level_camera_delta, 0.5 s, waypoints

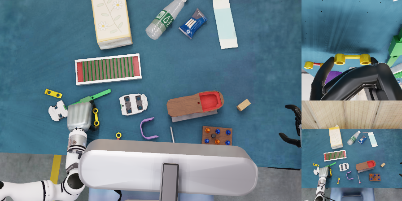R 413 910 109, -63 66 41, 6 -48 88, 82, tips -29 85 131, -40 150 140, -43 79 92, -54 79 74, -68 84 61. L -206 1095 146, 63 77 10, -16 1 99, 64, tips 36 82 129, 53 140 138, 49 78 87, 63 78 74, 72 83 55. Camera 1117, 0 98 19, 100 0 0

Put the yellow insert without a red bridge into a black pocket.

R500500500500500500505t500501500i500499500 L551468521509499483479i500500500r500500500
